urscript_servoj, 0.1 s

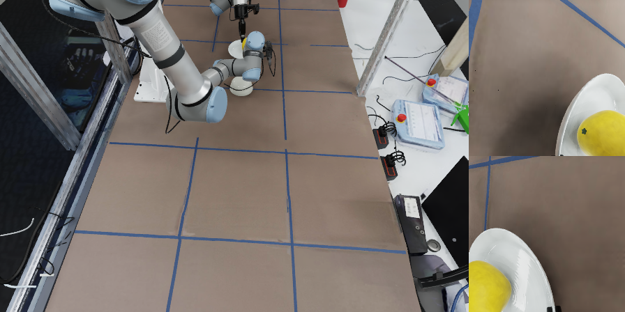R joints 28 -39 63 -32 122 -280, 411 135 67, -10 64 -77, 11 -76 -64, 5. L joints -36 -93 -89 -174 -118 -95, 382 306 67, 10 -64 -77, 12 -76 64, 4. Camera 406 -1126 986, -3 57 -82, 100 5 -1
servoj([0.4802, -0.6760, 1.1058, -0.5534, 2.1373, -4.8854]) # right
rq_move(241) # right
servoj([-0.6241, -1.6189, -1.5489, -3.0376, -2.0599, -1.6509]) # left
rq_move(243) # left

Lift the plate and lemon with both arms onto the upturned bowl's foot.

servoj([0.4934, -0.7263, 1.1858, -0.5847, 2.1502, -4.8886]) # right
rq_move(255) # right
servoj([-0.6150, -1.6289, -1.5972, -2.9791, -2.0518, -1.6509]) # left
rq_move(254) # left
